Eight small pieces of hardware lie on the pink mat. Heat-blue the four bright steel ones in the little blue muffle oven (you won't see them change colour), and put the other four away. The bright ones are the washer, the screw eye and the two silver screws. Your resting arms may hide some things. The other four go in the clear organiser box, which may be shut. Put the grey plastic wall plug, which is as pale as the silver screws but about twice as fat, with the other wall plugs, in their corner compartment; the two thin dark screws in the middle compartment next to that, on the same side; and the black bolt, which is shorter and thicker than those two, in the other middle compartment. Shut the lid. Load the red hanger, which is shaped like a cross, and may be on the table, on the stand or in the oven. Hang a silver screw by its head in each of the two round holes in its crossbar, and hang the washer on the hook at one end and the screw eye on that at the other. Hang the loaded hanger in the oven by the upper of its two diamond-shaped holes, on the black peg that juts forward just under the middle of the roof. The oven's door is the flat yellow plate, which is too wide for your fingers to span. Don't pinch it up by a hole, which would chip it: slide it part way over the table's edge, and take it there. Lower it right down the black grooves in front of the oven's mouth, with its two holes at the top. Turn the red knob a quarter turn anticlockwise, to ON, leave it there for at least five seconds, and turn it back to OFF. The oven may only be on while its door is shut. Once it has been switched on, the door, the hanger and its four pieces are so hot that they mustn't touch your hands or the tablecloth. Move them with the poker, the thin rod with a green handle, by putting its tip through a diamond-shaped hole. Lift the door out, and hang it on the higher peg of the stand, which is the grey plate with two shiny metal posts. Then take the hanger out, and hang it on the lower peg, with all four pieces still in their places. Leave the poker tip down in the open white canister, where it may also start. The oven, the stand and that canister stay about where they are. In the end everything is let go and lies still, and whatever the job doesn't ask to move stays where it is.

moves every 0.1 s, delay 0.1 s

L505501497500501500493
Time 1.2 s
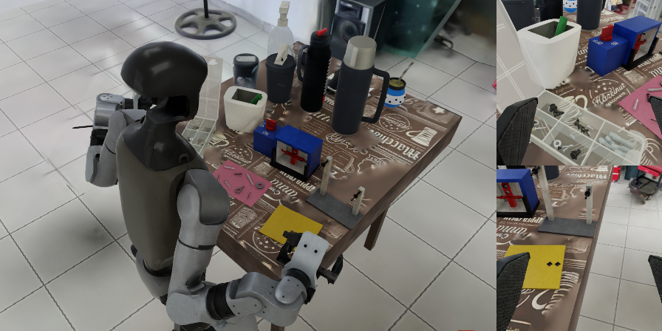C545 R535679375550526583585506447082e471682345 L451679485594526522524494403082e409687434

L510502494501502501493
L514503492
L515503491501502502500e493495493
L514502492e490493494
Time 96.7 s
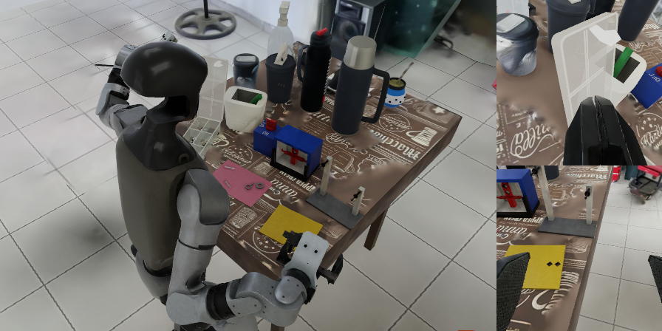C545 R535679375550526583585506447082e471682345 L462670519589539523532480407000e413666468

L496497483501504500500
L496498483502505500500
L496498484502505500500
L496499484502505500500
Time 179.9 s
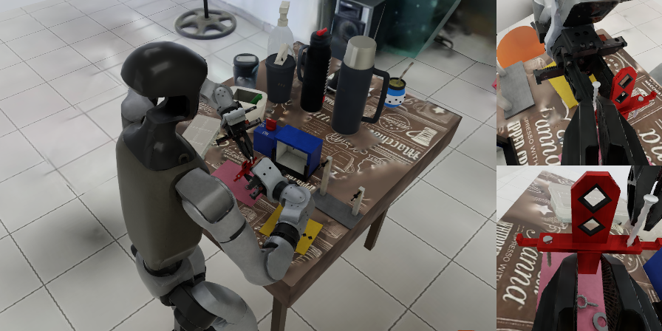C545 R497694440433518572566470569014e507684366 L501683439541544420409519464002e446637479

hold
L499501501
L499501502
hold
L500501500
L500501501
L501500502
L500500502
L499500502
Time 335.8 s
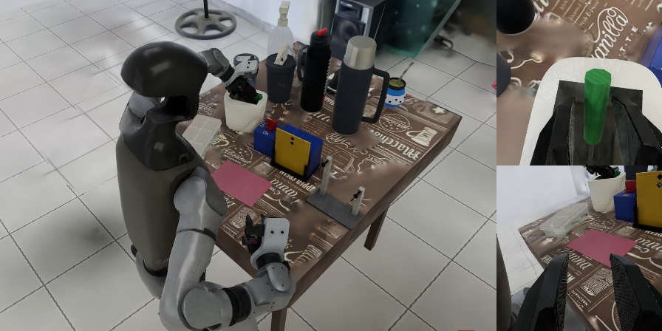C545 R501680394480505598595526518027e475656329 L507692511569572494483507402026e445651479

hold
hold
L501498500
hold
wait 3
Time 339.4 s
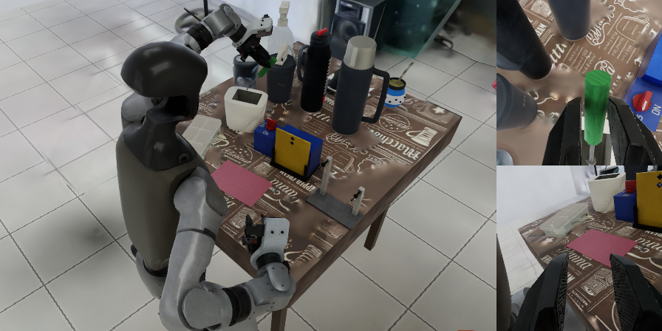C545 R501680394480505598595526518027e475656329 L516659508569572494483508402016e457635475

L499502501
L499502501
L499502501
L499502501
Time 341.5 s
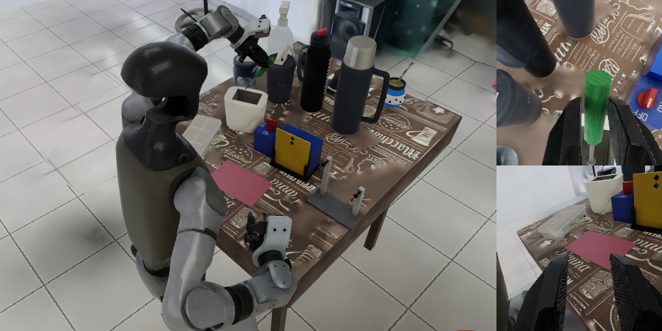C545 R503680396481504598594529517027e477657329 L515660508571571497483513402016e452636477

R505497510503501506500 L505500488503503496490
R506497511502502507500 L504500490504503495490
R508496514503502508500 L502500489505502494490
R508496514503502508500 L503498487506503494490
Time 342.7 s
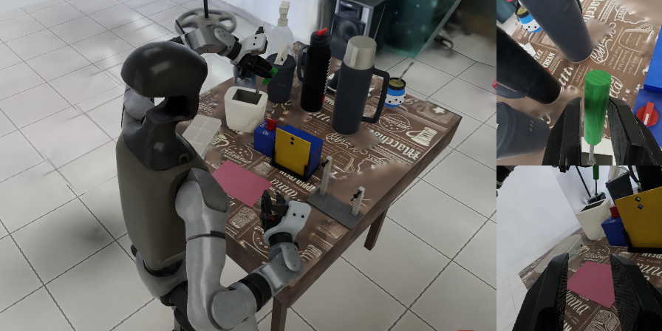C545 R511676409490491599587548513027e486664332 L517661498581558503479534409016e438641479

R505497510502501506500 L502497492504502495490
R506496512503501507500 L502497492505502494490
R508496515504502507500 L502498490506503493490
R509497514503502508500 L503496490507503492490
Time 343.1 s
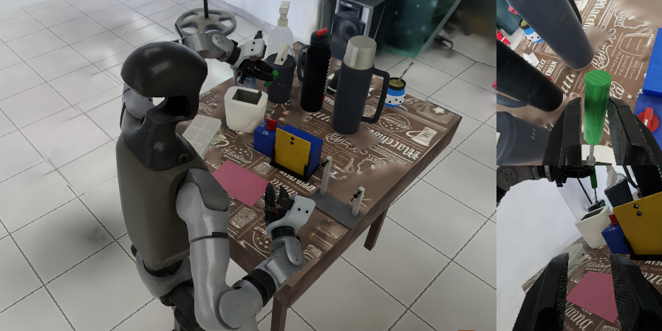C545 R513675413492487599583554514027e488666334 L517661495584554504478541411016e435642479

R509497514503502508500 L503495490507503492490
R506497510502502506500 L501495493504502495490
R506497510502502506500 L501495493504502495490
R507496512503502506500 L501496493505501494490
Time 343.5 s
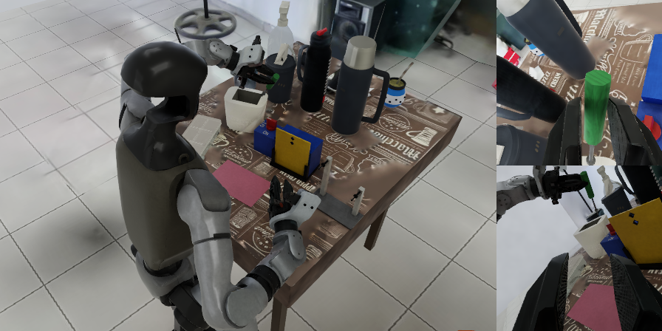C545 R516675417497484599579560513027e491669336 L518661492588548504478548415016e433643479

R508494515504501507500 L501497491506502493490
R509496515503502508500 L502496490507502493490
R508497515503502508500e504514512 L502496491507502493490
R505497510502501505500e502511509 L501496494506501494490
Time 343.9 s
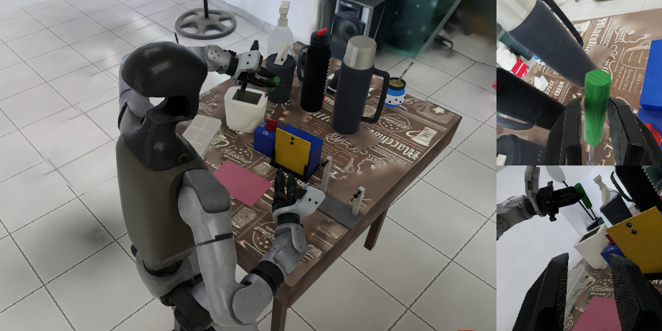C545 R519673421501480598574566513027e493673339 L518661488591542504479554419016e431643479

R505497510502501505500 L501497494506501494490
R507496512502501505500 L501497492507502493490
R509493515504502506500 L501498490508503492490
R508495515504502507500 L501497490509503492490
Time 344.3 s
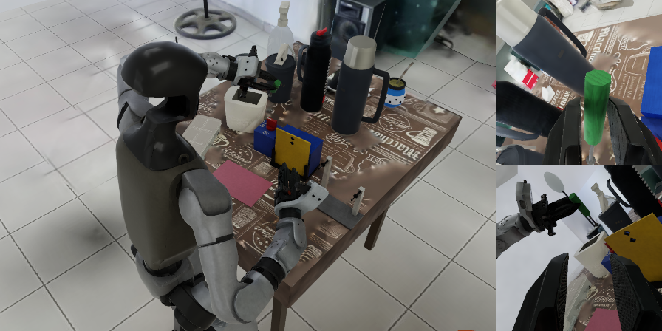C545 R522672425505477597570570513027e494676342 L519661485594535504481561423016e430644479

R505496510503501505500 L501498493507502494490
R505496510502501505500 L501498491508502493490
R506495512502501505500 L501499489509502492490
R507494514504501506500 L501500485511503491490
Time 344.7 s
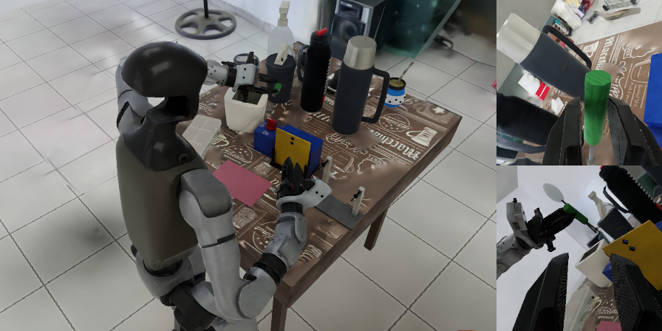C545 R525672429509475596565575513027e495679346 L520661482596527504483569430016e429645479

R504496510503500504500 L501499490508502493490
R503497508502500503500 L501500489508503493490
R502496508502500502500 L501501487509503492490
R503494509502500503500 L502502484511504490490
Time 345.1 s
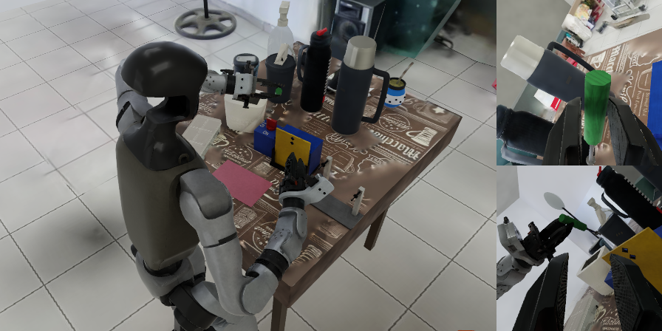C545 R527671432512473596561578514027e496681348 L520661477598518503488577437016e428647479

R502495507 L501500488508503493490e500511500
R500495504e498507507 L501500489508503493490
R499496503e496507506 L501498488510503491490
R500495502 L502497486512503489490
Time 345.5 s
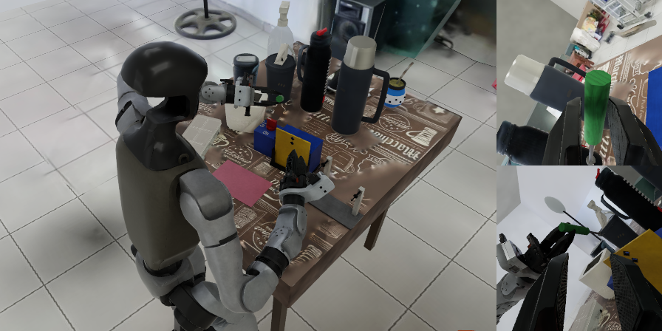C545 R527671433513473595558580515027e497682350 L521662473600509499492583446016e429651479

R500497501 L501499489508503492490
R499496501 L500501488508503493490
R499496502 L500502487509503492490
R499495502 L501504485510503491490
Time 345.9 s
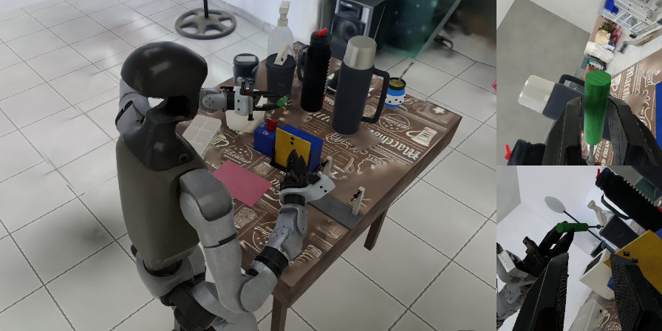C545 R527671433513473595558580515027e496683351 L522662468600499496499589455016e430653479

R499496502 L500503488508503493490
R499495501 L500503489508503493490
R499495501 L500503488509502492490
R499495501 L501504484510503491490
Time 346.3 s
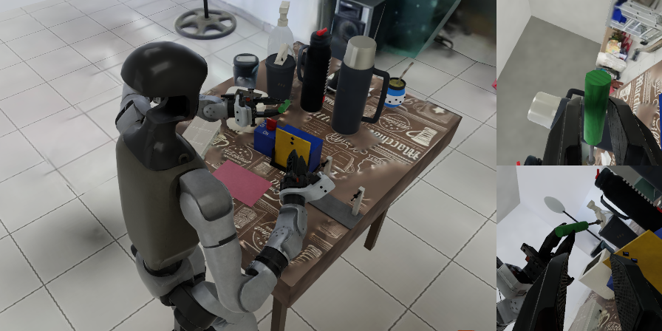C545 R527671433513473595558580514027e496683351 L522663463599491491506593464016e432657478

R499495502e498504505 L500503490508502493490
R499496502e497505505 L500504491508502493490
R499496501 L500505488509503493490
R499496501 L500505484510504491490
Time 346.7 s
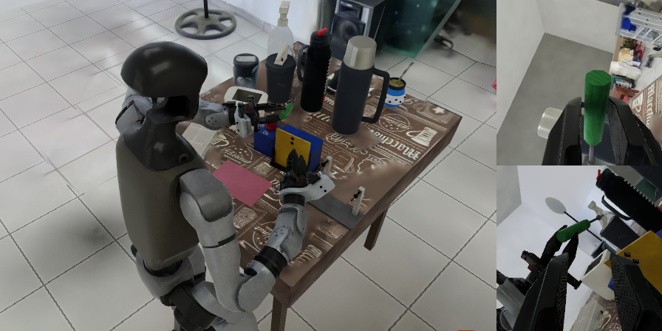C545 R527671433513473595558580515027e495684352 L523664459597483486513596473016e434660478

R499496501 L499504489508502493490
R499496502 L499504489508502493490
R499496502 L500505488508502492490
R499496501 L501506485510503491490
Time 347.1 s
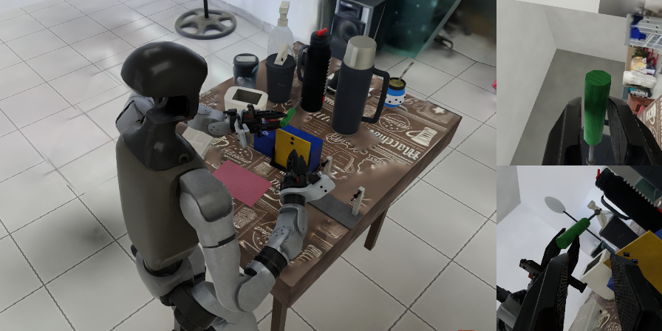C545 R527671433513473595558580515027e495684352 L523665454595476479521596482016e437663477

R499496501 L500505490508502493490
R499496502 L499505490508502493490
R499496502 L500504488508503492490
R499496502 L500505484509503491490
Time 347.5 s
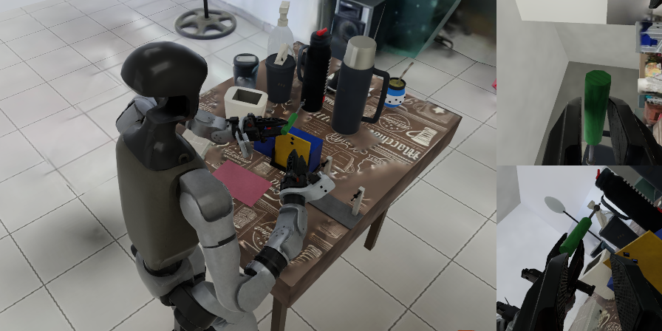C545 R527671433513473595558580515027e495684352 L524667449591470473529595491016e439666476

R499496502 L500504488508502493490
R499496502 L500503489508502493490
R499496501 L500503489508502492490
R499497501 L500503488508503492490
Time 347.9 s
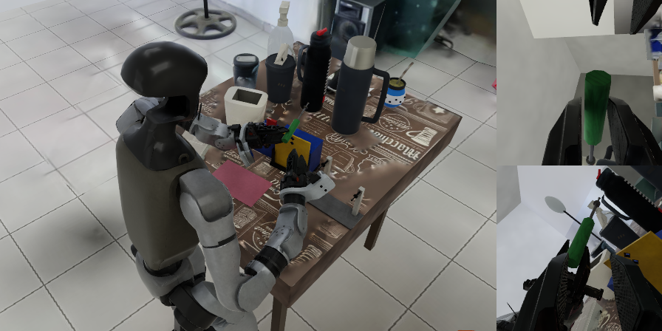C545 R527671434513473595558580515027e495684352 L524669445588465466536593499016e442668475

R499498500e497504504 L500503489507503492490
R499498500e497504504 L499502493505502494490e503508496
R499498500 L499502493504501495490
L499501493504501495490
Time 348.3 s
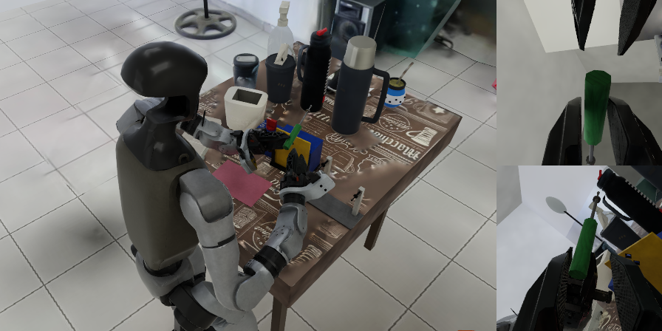C545 R527670434513472595559580515027e494685353 L524671441584462460543590505016e445670474

L500500492505502494490
L499501493505501494490
L499501493504501495490
L499501493503501496490
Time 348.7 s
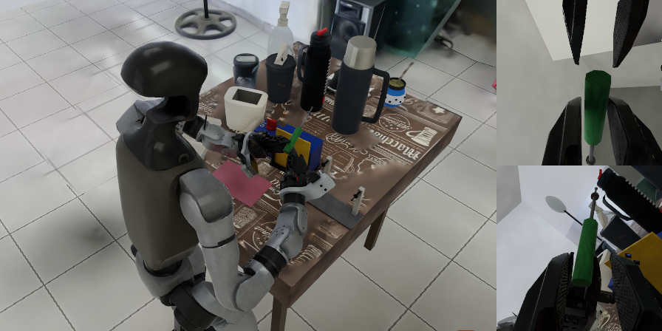C545 R527670434513472595559579515027e494685353 L525671438580460456548587509016e446672473

L499500495502501497490
L499499496502501496490
L499499495503501496490
L500500494503501496490
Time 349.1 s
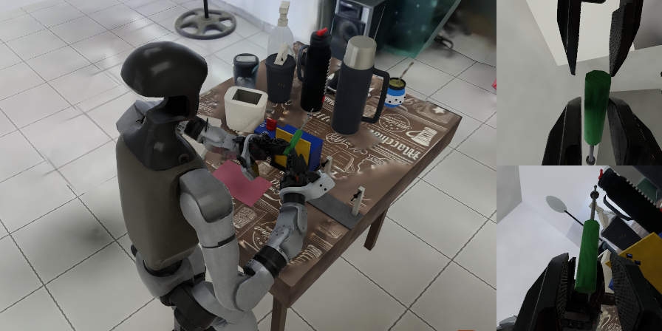C545 R527670434512472595559579515027e494685353 L525672437579459453551585511016e447672472

L500500494503501496490
L499500494502501496490
L499500495503501496490
L499500495503501496490
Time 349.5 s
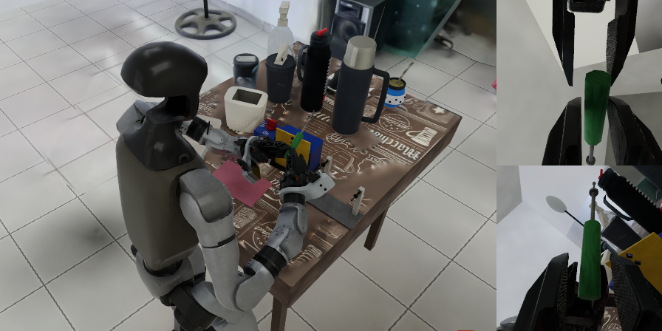C545 R527670434512472595559579515027e494685353 L525673435576459451554583514016e449673471

L499501495503501496490
L499500494502501495490
L499499495501501496490
L499498498
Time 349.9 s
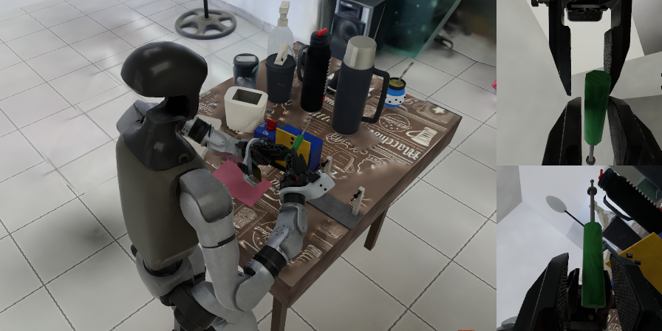C545 R527670434512472595559579515027e494685353 L525674433574458448557581516016e450674471

L499498499
L499498499
L499498499
L499498499
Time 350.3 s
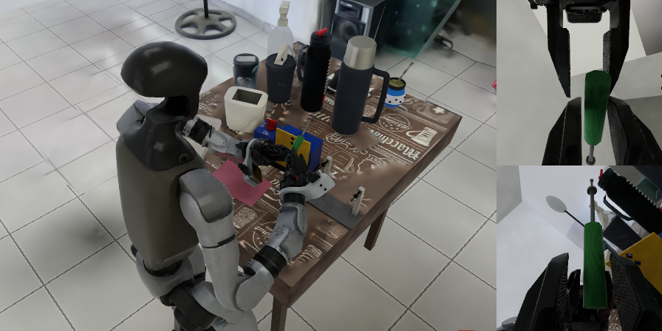C545 R527670434512472595559579515027e494685353 L525674433574458448558580516016e450674470

L499497498
L499497498
L498497498
L498497498
L498497498
L499498499
L499498499
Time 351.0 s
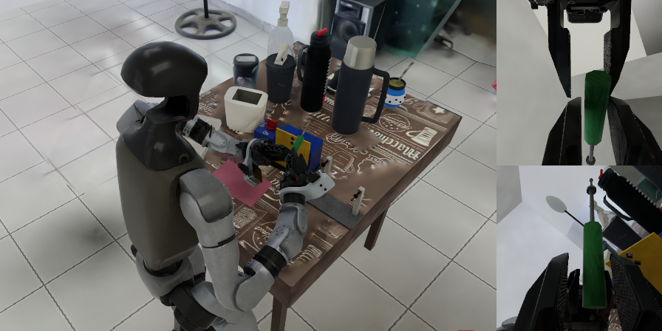C545 R527670434512472595559579515027e494685353 L525673433574457447558580516016e451674470

L499498499
L499498499
L499498499
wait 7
R502498506499499500500
R504497511498498500500
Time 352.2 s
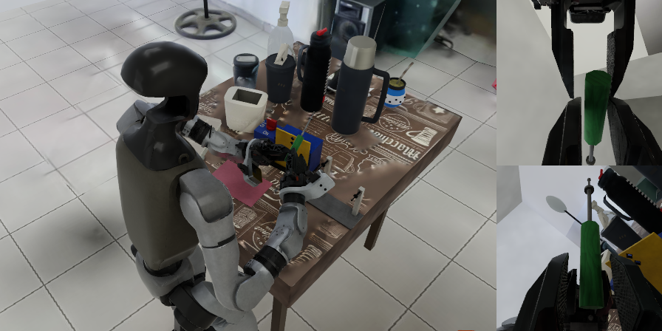C545 R527670434512472595559579515027e495685353 L525673433573457448559580516016e450674470

R504498512497497500500
R502501512497498501500
R501501513
R501500511
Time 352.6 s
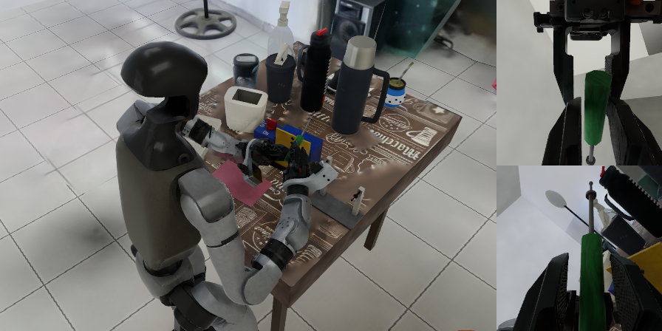C545 R528668438509474596560578515027e498685356 L525673433573456448559579516016e450674470

R501500511
R501500510
R501501509
R501502505499500501472
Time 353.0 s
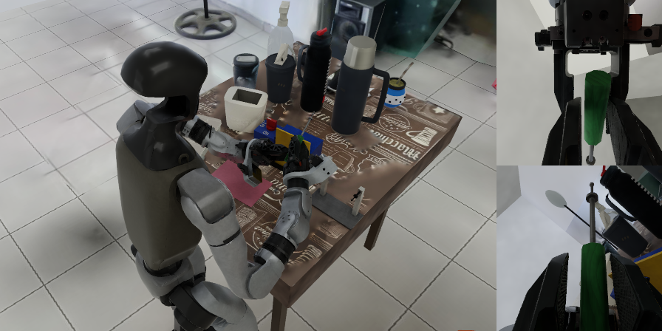C545 R528667442509474596560579515027e500686359 L525673433573456448559579516016e450674470

R501502502499500501472
R499500501500500501484e497503503
R500500501500500501484e497503503
R499500501500500500484
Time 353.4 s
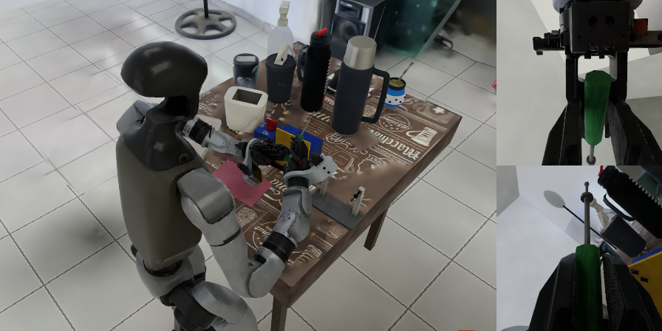C545 R529668443510475596559579515016e500686360 L525673433573456448559579516016e450674470

hold
hold
L500501500501500501514
L500501500501500501514
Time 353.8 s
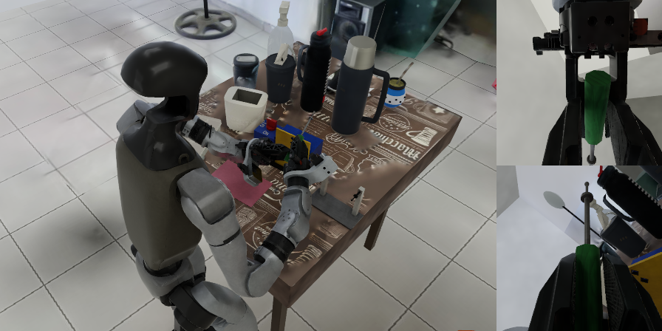C545 R529668443510475596559579514016e500687361 L525673433573456448559579516017e450674470

L500501499500500500511
hold
hold
hold
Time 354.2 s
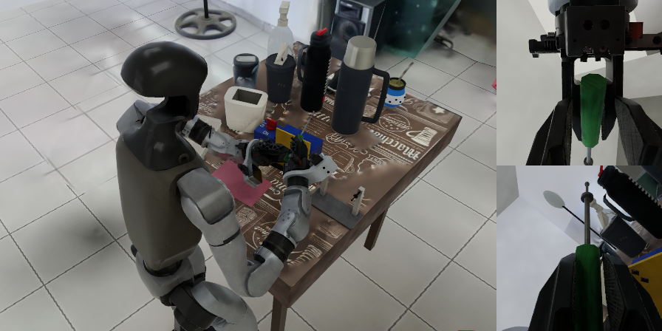C545 R529668443510475596559579514016e500687361 L525673432574457448558580516029e450674470

hold
L497501503
L495502504
L493504505
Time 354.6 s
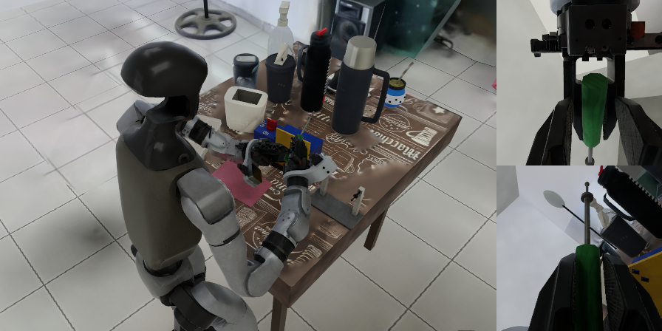C545 R529668443510475596559579514016e500687361 L525673433573456448559579516029e450674470

L493504505
L494503504
L495503503
L495503502
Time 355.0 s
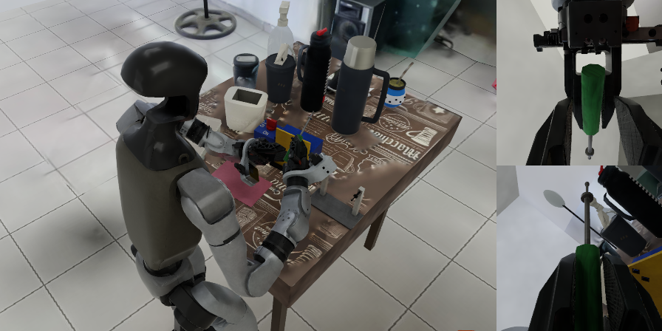C545 R529668443510475596559579514016e500687361 L523674435573456448559579516029e448674471

L495504502
L495504503
L495504503
L495504503
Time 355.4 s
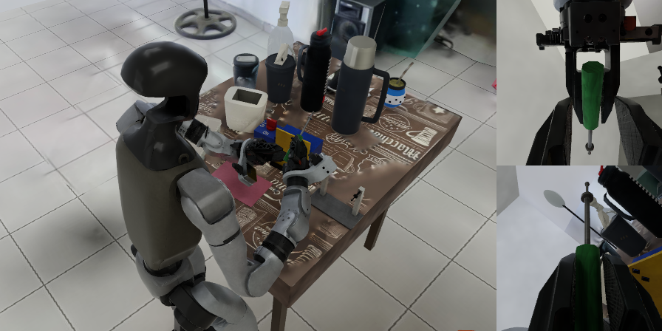C545 R529668443510475596559579515016e500687361 L521675435573456448559579516029e447674471

L495504503
L495504503
L495504503
L495504503
